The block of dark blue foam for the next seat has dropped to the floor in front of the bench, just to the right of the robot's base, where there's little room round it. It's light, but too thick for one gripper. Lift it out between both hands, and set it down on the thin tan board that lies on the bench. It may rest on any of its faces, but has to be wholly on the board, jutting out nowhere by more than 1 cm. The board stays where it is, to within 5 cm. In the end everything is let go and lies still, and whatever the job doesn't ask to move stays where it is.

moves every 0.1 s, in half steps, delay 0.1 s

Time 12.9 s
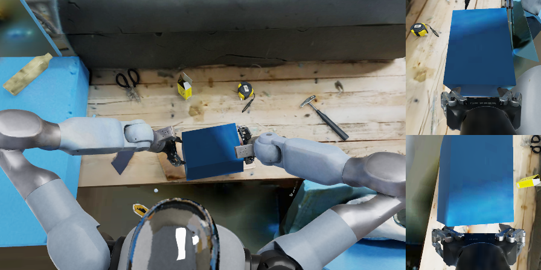C569 R537800357485591539480459589104e610676288 L482801345546588509518500402088e381678314

R441514511498494508500 L506500524502500492500
R449516503498494508500e472502534 L514504518502502492500
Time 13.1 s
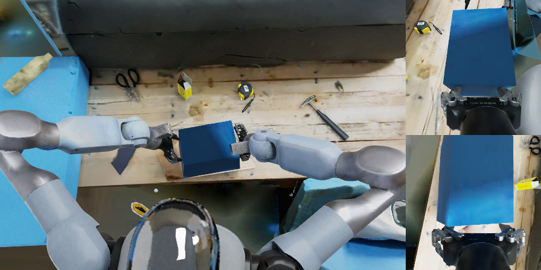C569 R534802360485591539480459589104e608677291 L480802348546588509519501402088e381678314

R453516497498494506500e473498530 L518504511502502492500
R457508492498494506500 L521498506500502492500
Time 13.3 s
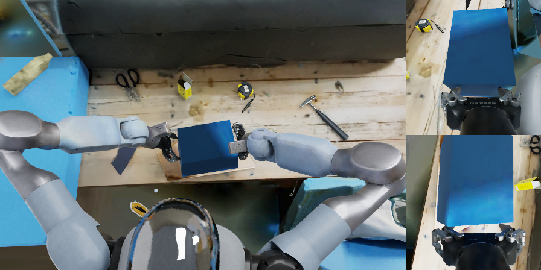C569 R533804361485591539480459589104e606677294 L478804349546588509518501402088e381679314

R461508489498494506500 L524496503500502492500
R464510488498494506500 L527496501502502492500
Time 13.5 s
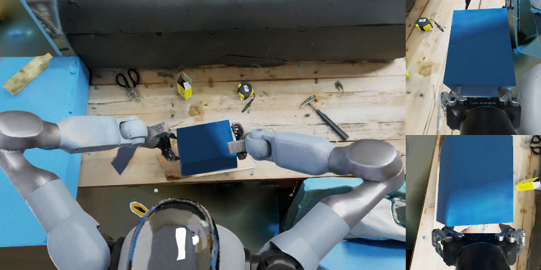C569 R533805361485591539480459589104e605677295 L478806349547588509519500402088e381680315

R462512487498494506500 L527498501502502492500
R464512488498494508500e483498516 L529498502502502492500
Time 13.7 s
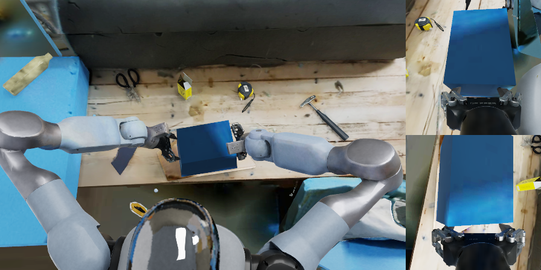C569 R533807361485591539480459589104e604678296 L478807349547588509519501402088e381681315

R464512488498494508500e483496518 L529500502502502494500
R464504488498494506500 L529494500502502494500
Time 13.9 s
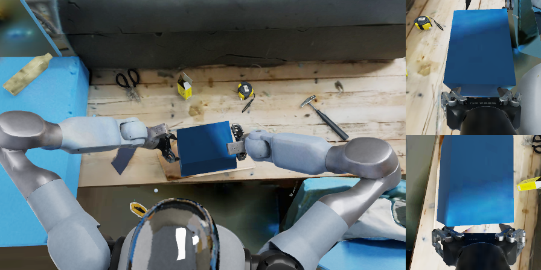C569 R533808361485591539481459589104e603678297 L478808349547588509518500402088e382681315

R462498487498494506500 L526488503502502492500
R462496487498494506500 L527488501502502492500
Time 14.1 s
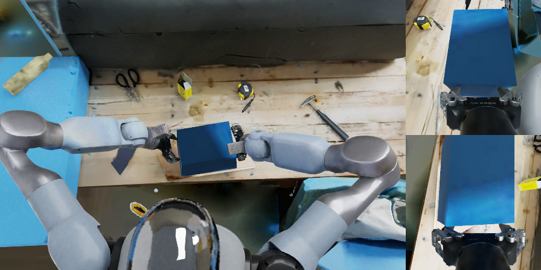C569 R533809361485591538480459589104e603677297 L478808349547588509518500402090e382681315

R462496487500494506500 L527488501502502492500
R464496488500494506500 L527486501502502494500
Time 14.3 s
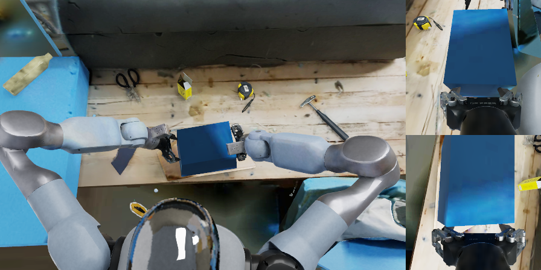C569 R533809361485591539480459589104e603677297 L478808349547588509518500402090e382681315

R462496487498494506500 L527486501502500494500
R462496487498494508500 L527486501502500494500
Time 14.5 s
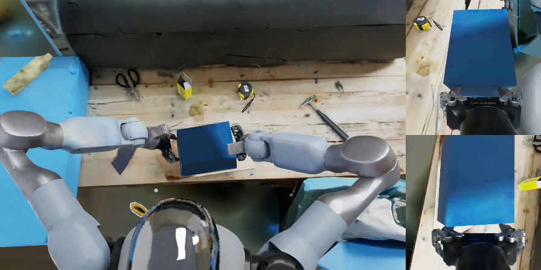C569 R533809361485591539480459589104e603677297 L478808349547588509518500402090e382681315

R462496487498494508500 L527486501502502492500
R469496491498494506500 L522490502502502494500
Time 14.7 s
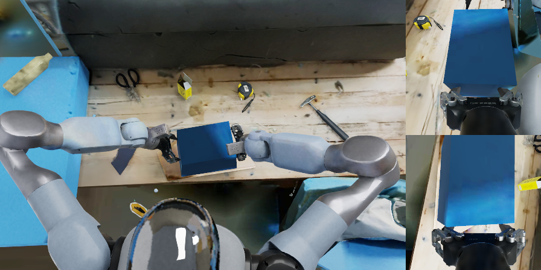C569 R533809361485591539480459589104e603677297 L478808349547588509518500402090e382681315

R477498494499496504500 L516492502
R485498496499498502500 L510494501501500498500
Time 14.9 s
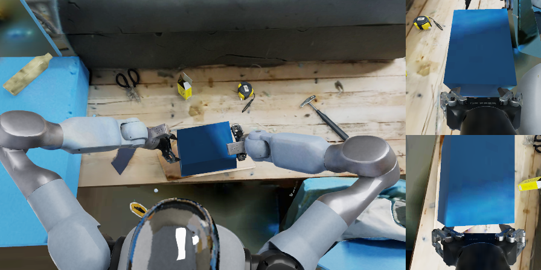C569 R533809361485591538480459589104e603677297 L478808349547588509518500402090e382681315

R490498497 L506498502
R498498499499500502500 L500498500
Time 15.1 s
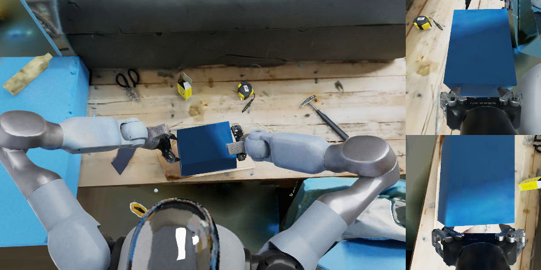C569 R533809361485591538480459589104e603677297 L478808349547588509518500402090e382681315

R504498499e492484506 L494498500500500500500
R516496502e494478500 L482496497
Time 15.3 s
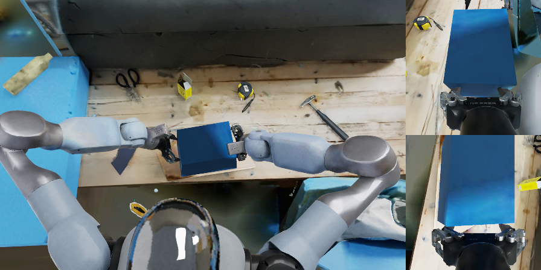C569 R533808361484591538481459589104e602676297 L478808349547588509518500402089e381681315

R526496503 L472494496
R541486503 L460484489
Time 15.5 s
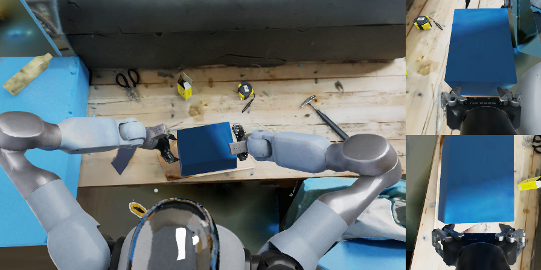C569 R535808361483591538480459589104e603674296 L475808349547588509518500402088e379680313

R551474497 L455474481
R548448491 L459448474500498500515e444482439
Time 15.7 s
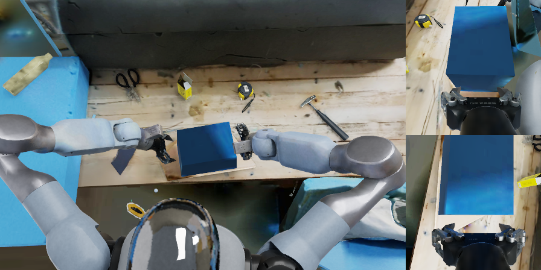C569 R541806362484591538481459589104e605672293 L471805347547588509518500402088e375679309

R541430478 L463430467500498500515e439480427
R527428478 L483424472501500498511
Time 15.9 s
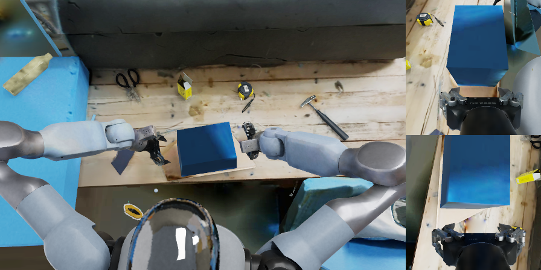C569 R546799360484591538481459589104e608668287 L466799343546588509519500402100e370677303

R518438480 L490432476
R506466487 L495462486
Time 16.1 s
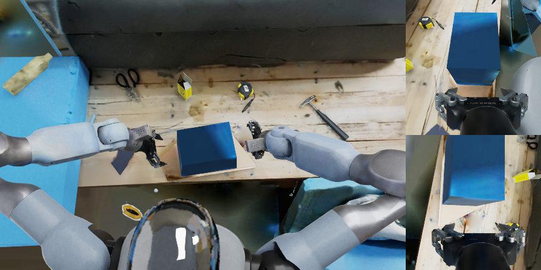C569 R548792358484591538481459589104e611664282 L465792341547588509518500402103e366675298

R499488496 L499488496
R495500495
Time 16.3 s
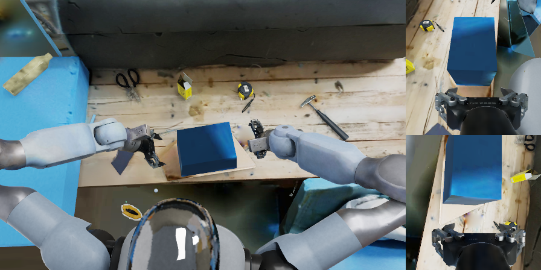C569 R548791358484591539481459589104e612663280 L465791340547588509518500402103e365674296

R497500495
hold
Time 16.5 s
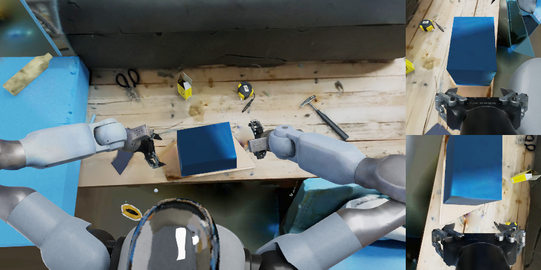C569 R548791357484591538481459589104e612663280 L465791340547588509518500402103e365674296

hold
hold
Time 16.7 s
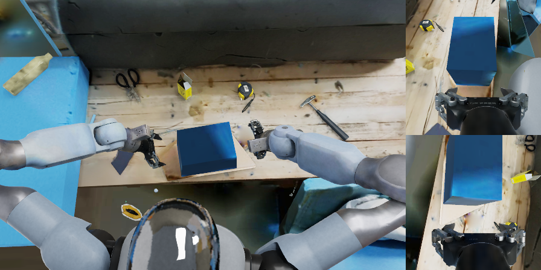C569 R548791357484591538481459589104e612663280 L465791340547588509518500402103e365674296

hold
hold
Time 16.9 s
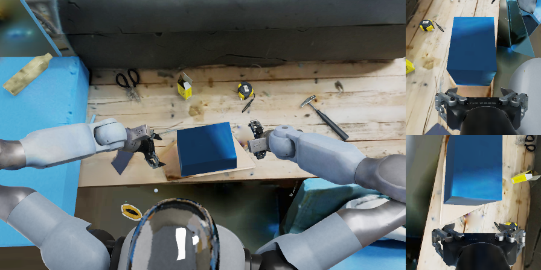C569 R548791357484591538481459589104e612663280 L465791340547588509518500402103e365674296

hold
hold
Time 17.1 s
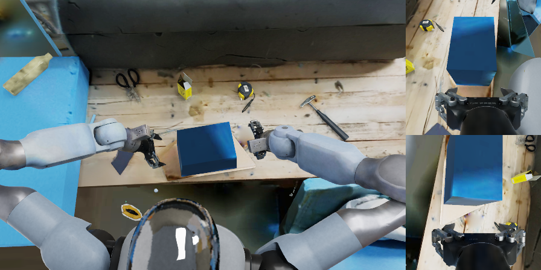C569 R548791357484591538481459589104e612663280 L465791340547588509518500402103e365674296

hold
hold
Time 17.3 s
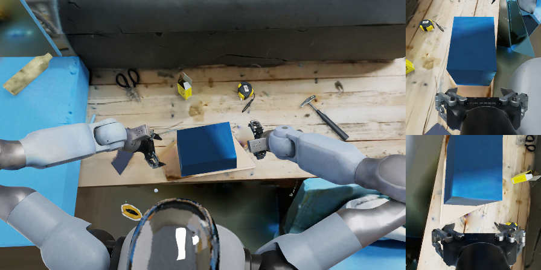C569 R548791357484591538481459589104e612663280 L465791340547588509518500402103e365674296

hold
hold
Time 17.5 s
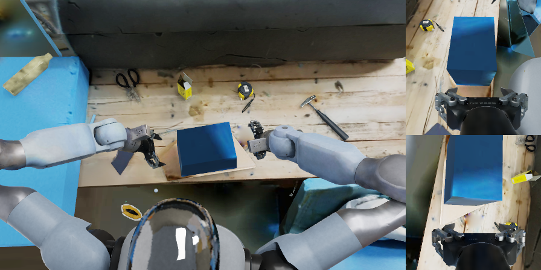C569 R548791357484591538481459589104e612663280 L465791340547588509518500402103e365674296

hold
hold
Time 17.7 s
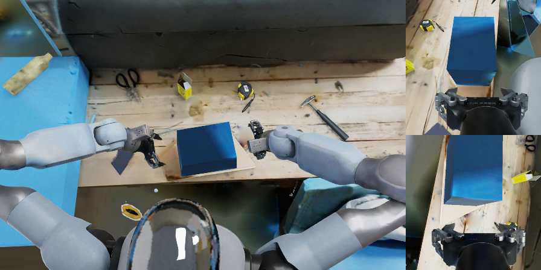C569 R548791357484591538481459589104e612663280 L465791340547588509518500402103e365674296

done
